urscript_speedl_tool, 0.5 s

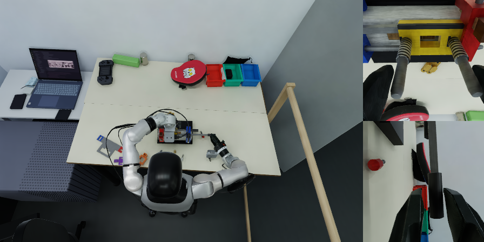R 195 1045 470, -51 2 86, 2 -100 4, 22. L -37 990 495, 0 96 26, -100 0 1, 79. Camera 1126, 2 88 48, 100 -2 0

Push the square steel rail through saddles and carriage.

speedl(in_tool([-0.031, 0.000, -0.018, 0.00, 0.00, 0.00]), a=5) # right
rq_move(185) # right
speedl(in_tool([0.000, 0.000, 0.000, 0.00, 0.00, 0.00]), a=5) # left
rq_move(5) # left
